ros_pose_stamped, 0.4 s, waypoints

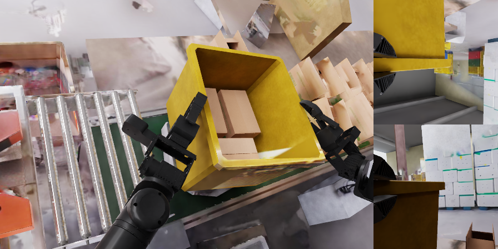R 376 -577 360, 97 24 -2, -3 4 -100, 22. L 461 -219 377, 66 -75 -3, 3 -2 100, 23. Camera 199 170 935, 30 -48 -82, -39 -85 35
right_pose: {position: {x: 0.3764, y: -0.5767, z: 0.3598}, orientation: {x: -0.553, y: 0.451, z: -0.419, w: 0.561}}
right_gripper: {position: 0.0223}
left_pose: {position: {x: 0.4611, y: -0.2186, z: 0.3767}, orientation: {x: 0.671, y: 0.258, z: 0.242, w: 0.651}}
left_gripper: {position: 0.0227}

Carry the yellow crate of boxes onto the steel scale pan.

right_pose: {position: {x: 0.3730, y: -0.5853, z: 0.3602}, orientation: {x: -0.548, y: 0.455, z: -0.426, w: 0.557}}
right_gripper: {position: 0.0859}
left_pose: {position: {x: 0.4509, y: -0.2219, z: 0.3653}, orientation: {x: 0.679, y: 0.253, z: 0.238, w: 0.647}}
left_gripper: {position: 0.0868}
